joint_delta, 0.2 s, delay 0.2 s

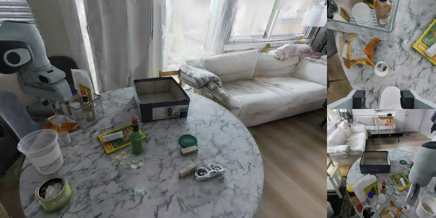R joints 15 -4 4 -146 0 141 46, 424 147 207, -1 0 -100, 31 -95 0, 40. Camera 216 -516 568, 69 46 -56, 57 -82 3

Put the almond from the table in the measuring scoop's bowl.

R498484503489509497490500
